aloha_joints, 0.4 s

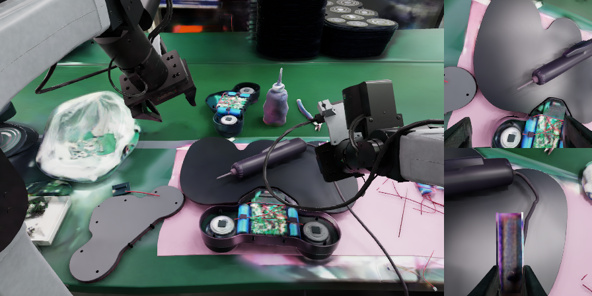R joints 9 73 41 -12 6 -11, 353 -180 119, 72 2 -70, 21 -96 20, 17. L joints -12 89 92 -66 8 -31, 354 122 240, 41 -23 -88, 22 -91 34, 64. Camera -116 13 541, 76 4 -64, 3 -100 -3
[-0.204, 1.553, 1.609, -1.158, 0.147, -0.538, 0.65, 0.153, 1.282, 0.707, -0.203, 0.096, -0.185, 0.17]

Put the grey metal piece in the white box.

[-0.256, 1.642, 1.628, -1.084, 0.195, -0.675, 0.65, 0.318, 1.280, 0.636, 0.178, 0.184, -0.288, 0.00]
